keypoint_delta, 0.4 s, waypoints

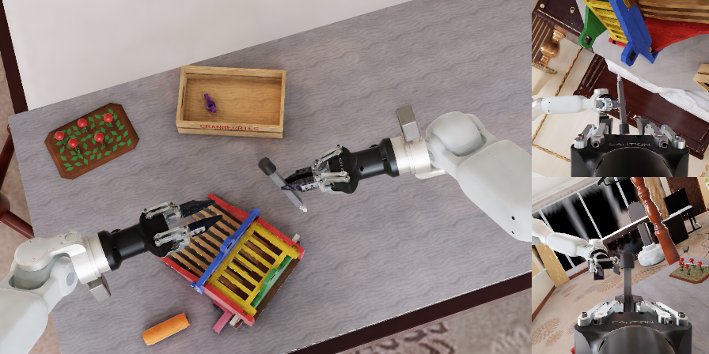R 35 1164 388, -96 20 -20, -10 43 90, 12. L -90 1156 338, 92 7 39, -38 46 81, 38. Camera 1458, 0 95 33, 100 0 0

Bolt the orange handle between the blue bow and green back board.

R500500500499505510501495489 L553486547499472508495459503
